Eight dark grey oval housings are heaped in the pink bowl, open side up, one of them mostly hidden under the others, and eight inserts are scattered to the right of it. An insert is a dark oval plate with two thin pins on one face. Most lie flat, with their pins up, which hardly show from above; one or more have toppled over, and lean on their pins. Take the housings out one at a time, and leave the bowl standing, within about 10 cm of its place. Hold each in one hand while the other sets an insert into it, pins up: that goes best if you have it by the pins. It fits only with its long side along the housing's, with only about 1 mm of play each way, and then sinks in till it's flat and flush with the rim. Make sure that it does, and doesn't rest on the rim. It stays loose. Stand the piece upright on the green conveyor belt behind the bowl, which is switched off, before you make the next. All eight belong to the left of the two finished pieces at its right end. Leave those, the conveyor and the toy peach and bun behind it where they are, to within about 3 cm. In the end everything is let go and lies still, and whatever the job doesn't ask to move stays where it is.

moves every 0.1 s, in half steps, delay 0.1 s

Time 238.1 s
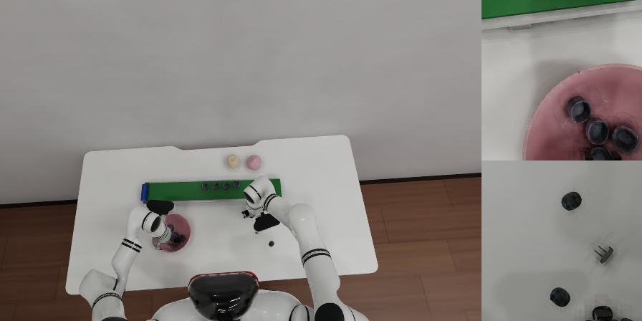C566 R507824333499600502407500463001e539713298 L429820303504600495599495490024e404734259

L500500500500500500494
L500500500500500500494
R500492500 L502462498500502500504
R500484500 L504424498500504498500
R502476502 L516400497507530491500
R506470504 L529398490513556483500
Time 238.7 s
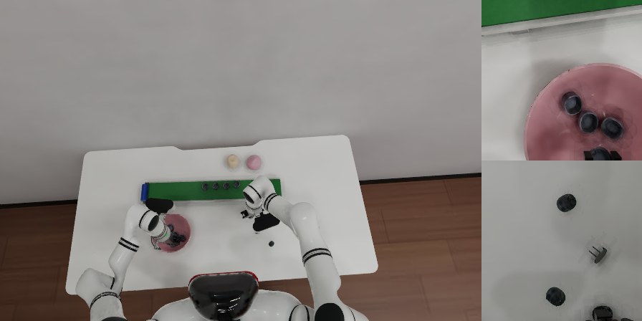C566 R506821332498600502407499463001e540711299 L431808302507600496598493481024e402732259

R502466500 L552434480516564481500
R500466498 L566468473517564483500
R491470489500496500500 L579492466518564481500
R487474485500494502500 L579500468522564482500
